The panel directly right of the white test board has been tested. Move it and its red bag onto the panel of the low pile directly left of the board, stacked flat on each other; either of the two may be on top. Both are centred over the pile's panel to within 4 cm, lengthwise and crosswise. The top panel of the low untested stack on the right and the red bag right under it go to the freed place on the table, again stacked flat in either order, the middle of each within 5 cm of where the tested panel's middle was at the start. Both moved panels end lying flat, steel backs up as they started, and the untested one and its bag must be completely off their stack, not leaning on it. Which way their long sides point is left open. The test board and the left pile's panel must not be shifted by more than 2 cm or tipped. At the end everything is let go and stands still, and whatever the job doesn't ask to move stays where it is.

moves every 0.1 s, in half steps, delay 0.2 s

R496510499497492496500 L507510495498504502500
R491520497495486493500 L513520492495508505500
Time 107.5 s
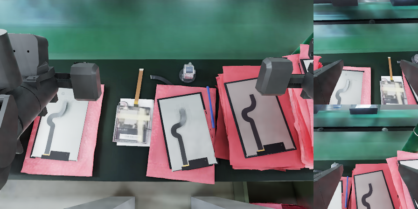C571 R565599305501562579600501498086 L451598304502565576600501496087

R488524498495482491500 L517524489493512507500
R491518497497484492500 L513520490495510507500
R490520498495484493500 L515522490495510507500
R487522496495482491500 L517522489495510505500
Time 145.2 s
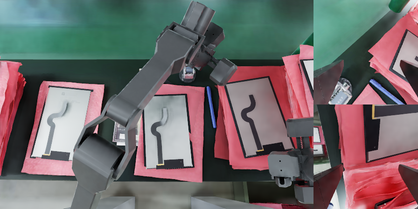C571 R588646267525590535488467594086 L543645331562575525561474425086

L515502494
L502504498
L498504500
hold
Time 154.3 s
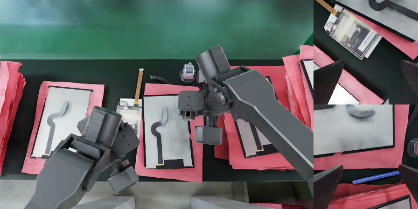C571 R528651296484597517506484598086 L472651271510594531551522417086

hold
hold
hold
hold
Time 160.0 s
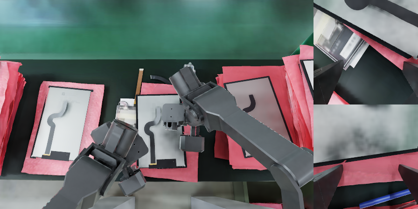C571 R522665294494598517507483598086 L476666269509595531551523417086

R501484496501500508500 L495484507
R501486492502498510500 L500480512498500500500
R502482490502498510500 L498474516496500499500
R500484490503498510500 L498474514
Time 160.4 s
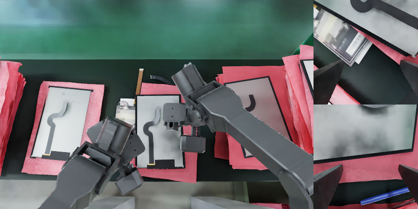C571 R522662293489598517507483598086 L474662271509594531551523417086

R502482490504498512500 L500476514496502499500
R502486490502498510500 L500478514496502499500
R498490486503498510500 L501486520494500499500
R497498482503498508500 L506494523491500497500
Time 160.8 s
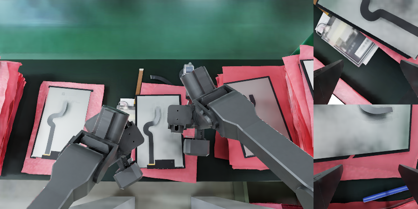C571 R522658291481596519507482598086 L474657274511595529551520416086

R495500479503498508500 L508498525491502497500
R495500479503498508500 L508498525493502497500
R495502479503498508500 L508498527493502497500
R497500480505500507500 L508498527493500497500
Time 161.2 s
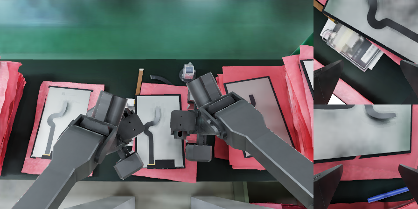C571 R521657287475595521506480598086 L475655279513596524551515415086

R495500481505498507500 L506498527491500497500
R495498481505498507500 L506498527491500497500
R495498481503498508500 L508498527491502497500
R497500480503500508500 L508500525493502497500
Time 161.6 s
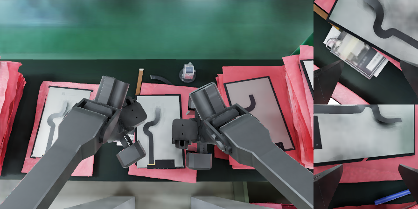C571 R520657283470592524507477597086 L477655284515597519551509414086

R497500480503498510500 L508500525493502497500
R495500481505498509500 L508498527493502497500
R495500481505498507500 L506498527491500497500
R497500478505498507500 L506498527491500497500
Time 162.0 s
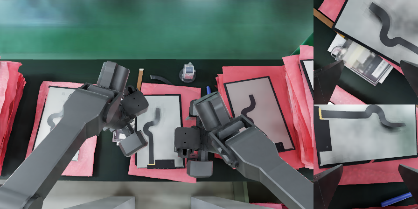C571 R519657279464590526507475596086 L479655290518597515550504414086

R497498480503498508500 L508496527493500497500
R495498483503500508500 L508498525493502497500
R495500481503498508500 L508500525491502497500
R497500478505498507500 L506498527491502497500
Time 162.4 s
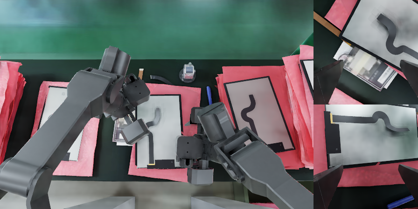C571 R518657275459587528507472596086 L481654295520597510550498414086

R495500479505498507500 L506496527493500497500
R495500481503500508500 L508498527493500497500
R497500480503500510500 L508498527493502497500
R497500480503498510500 L508498527491502497500
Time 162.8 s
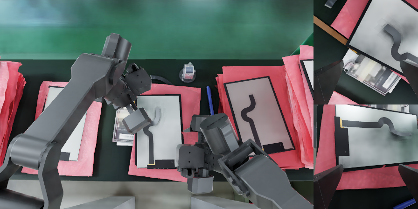C571 R517657271454584530507469595086 L482654301523597505550493414086

R495500481505498507500 L508498527491502497500
R496498484505498505500 L506498523493500497500
R496500484503498506500 L505500519495500497500
R498500484503500506500 L505500519495500497500
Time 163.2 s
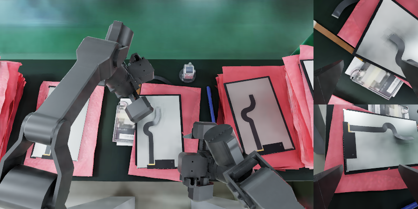C571 R516657267449580532508467594086 L484653306525597499549487414086

R498500484503500506500 L503498520494500499500
R498500486503500506500 L503498518494502499500
R498500490 L504500516
R498500490501498504500 L504500514496500499500
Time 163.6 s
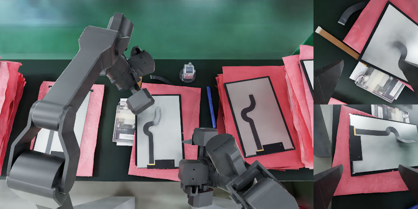C571 R516657264446577534509465593086 L485653311527596496548483414086

R499500492501498504500 L502500512
R499498492 L502498510498500498500
R499498492503500504500 L501500508
R499500494 L503500510496502499500
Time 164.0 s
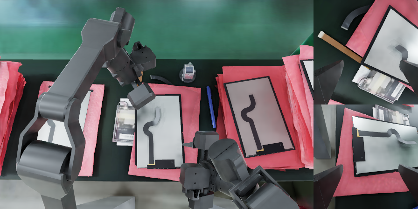C571 R516657262444575534509465593086 L486653313528596494548481414086

R499502494 L502502510
R499500494503500504500 L501500508
R499502494 L501500506496500499500
R499500494 L501500508
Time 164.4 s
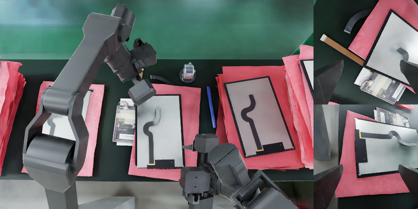C571 R515656261442574535509464593086 L487653315529595492547478414086

R499498494500500502500 L502500510
R501500494 L501502506
R499500492500500502500 L502500510498500500500
R497498494503500504500 L503500508
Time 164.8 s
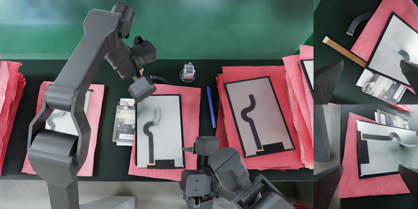C571 R515656260441572535509463592086 L487653317529595491547477415086

R499502492 L501502506496500499500
hold
hold
hold
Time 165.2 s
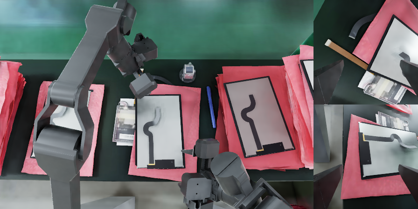C571 R515656258440571536510462592086 L488653318530595489547475415086

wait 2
R504512499496502501500 L504510499
R506524497494504501500 L508522501500502500500
R506530497494504499500 L510530498
R504526497496504499500 L510530497
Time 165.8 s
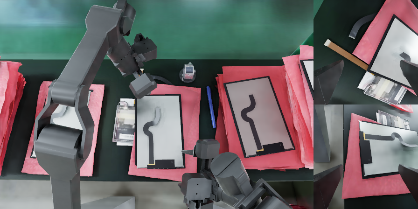C571 R515658258440572536511463592086 L488654318530595489546475415086

R504526497494504499500 L510528497500502500500
R502516500 L508518497
R500518502495502497500 L504516499
R500524502491502493500 L504520501
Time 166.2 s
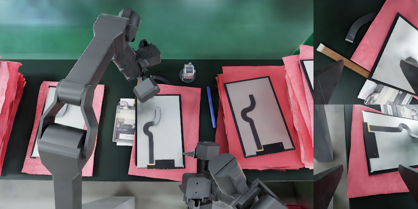C571 R516663257442574534513467593086 L490659318530595488545475414086

R501526504491504491500 L504522501
R499514508495502495500 L505514495
R500504512 L504508487
R500498514 L505504481
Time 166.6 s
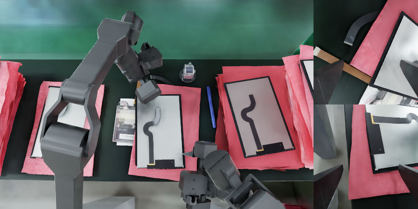C571 R516668257446578531514472595086 L491663318530595488545475414086

R500498510 L507502479
R499498508 L507502481
R499498506 L507500481
R499498506 L505502481
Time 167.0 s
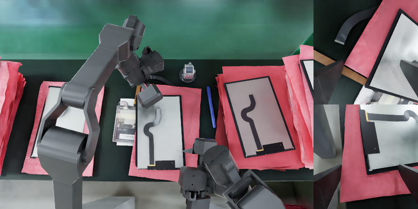C571 R517668259446578531514472595086 L492663315530595489545476414087

R499496504 L505502483
R499496506 L506502485
R499494506 L504502489
R497494507 L505502491
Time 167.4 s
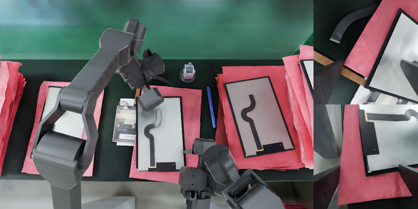C571 R517669259446579529513474596086 L492663314529595491545478414088

R497488507 L505496491
R497484507 L505492491
R497476509 L505484491
R497472509 L505480491
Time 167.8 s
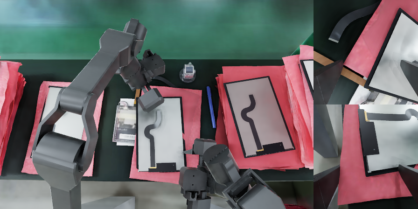C571 R517668259446579529513474596086 L492663313529595491545478414088

R495468509 L505476491
R497468507 L505476491
R497476507 L505486493
R497488507 L505496493
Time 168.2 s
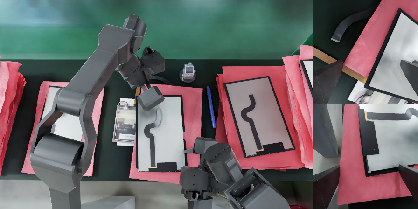C571 R517665259446579528512474596086 L492659313529595491546478414088

R495492509 L505500493
R497492509 L505500491
R497492507 L505500493
R497492509 L505500493
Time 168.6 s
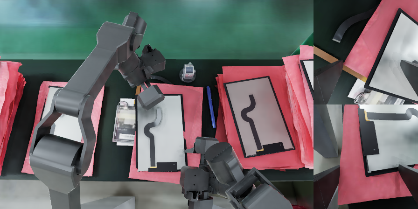C571 R517663259446579528512474596086 L492657313529595492546478414088

R495490509 L505502491
R497492507 L505502493
R497492509 L505502491
R497492507 L505500491
R497492509 L505502491
R497492509 L505502493
R497492509 L505502493
R495492507 L505500493
R497492507 L505500491
R497492507 L505502491
R497492509 L505502493
R497492509 L505502493
R489488510 L497498492496502501500
R481484509 L487494492
R473482510 L479494493496502503500
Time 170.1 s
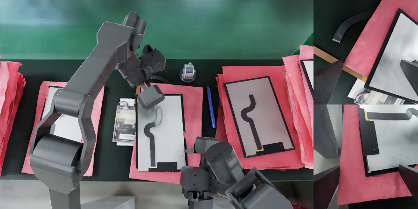C571 R517663259446579528512474596086 L492657313529595491546478414088

R472484512 L475496494496504503500
R472488512502500502500 L475500494496504503500
R476488512 L479498493496504503500
R475488510 L479500493496504503500
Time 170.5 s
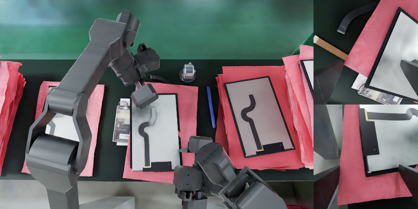C571 R513662259446580528512474596086 L487656313527596490545478413088

R471490510502500502500 L475500494496504503500
R471492510 L475502494496504503500
R469490511504498501500 L475502494494504503500
R469490511 L473502494494504503500
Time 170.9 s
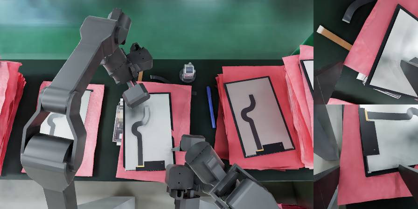C571 R508661259446580527511474596086 L482656313525596489543479412088

R474490512 L477500493496504503500
R473490510 L477500493496504503500
R471490510 L477502493496504503500
R469490511502500502500 L473502494496504503500
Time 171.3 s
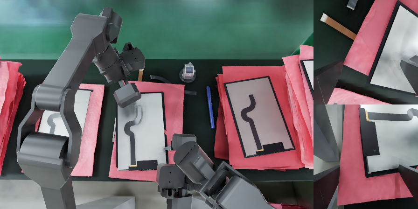C571 R503661260446580527509474596086 L476656313522597487542479412088

R470488513 L473502494496504503500
R470490513 L475504494496506503500
R469492511502500502500 L473504494496504503500
R470492513 L475502494496504503500
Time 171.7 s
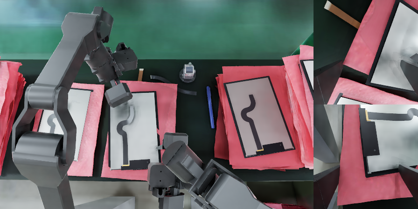C571 R498661260446580526508474596086 L470656313520597486540479411088

R476490512 L481502493
R477490510504500501500 L483502493496504501500
R473490510 L479502493496504501500
R470490513 L473502494496504503500
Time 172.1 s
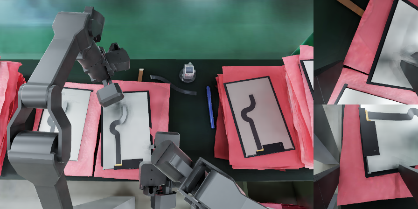C571 R493661261446580525507475596087 L465656313518597486538480410088

R470490513502500502500 L473502494496504503500
R469492511 L475502494496504503500
R469490511502500502500 L475502494496504503500
R470490513 L475502494494504503500
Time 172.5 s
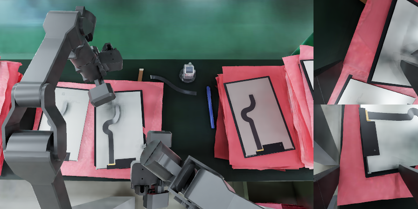C571 R488661261446581525506474597087 L459656314515598485537480409088

R470490513505500503500 L475502494494504503500
R471490510 L477502493496504503500
R471490510502500502500 L475502494496504503500
R470490513 L475504494496504503500
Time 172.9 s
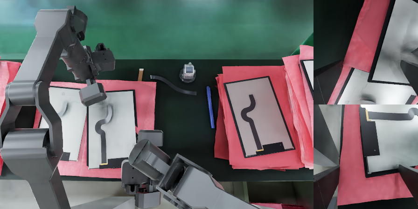C571 R483661262446581524505474597087 L453656314512598483535480409088

R470490513 L473502496496506503500
R469490511504500501500 L474502492496504501500
R470490513 L475502494496504503500
R470490513 L473502494496504503500
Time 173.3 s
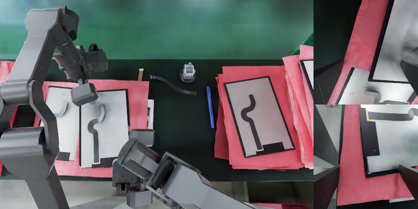C571 R478661262446581523504475597087 L447656314510598483533480408088

R470490513503500504500 L475502496496504503500
R470492513 L475502494
R470490513 L475502494496504503500
R469490511502500502500 L475502494496504503500
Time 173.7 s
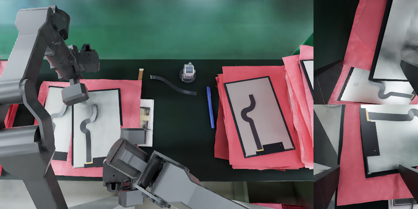C571 R472661263446581523502474597087 L442656314507598482531481407088

R470490513 L477502493496506503500
R470490515 L473502494496504503500
R470488513504500501500 L475502494496504503500
R470490513 L475502494496504503500
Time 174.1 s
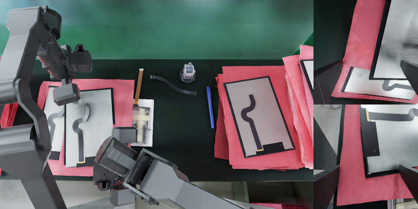C571 R467661263446581522501475597087 L436657314504598482530481406088

R476488514 L483502495
R477492512 L483502495496504501500
R476492514502500502500 L477504493
R470492513 L473506494496504501500
